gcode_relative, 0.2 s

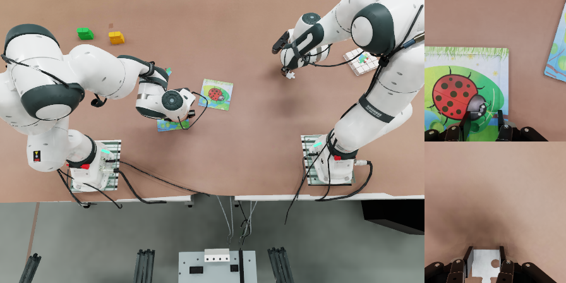R 408 -387 11, -1 0 -100, 75 -66 0, 38. L 171 137 21, 22 3 -97, 13 -99 0, 39. Camera -300 -1 1165, 30 0 -96, -3 -100 -1

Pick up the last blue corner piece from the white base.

T1 G91 G1 X0.0 Y0.0 Z0.0 A0.0 B0.0 C0.0 S29.8
T2 G91 G1 X1.8 Y1.0 Z-0.6 A0.0 B0.0 C0.0 S28.3
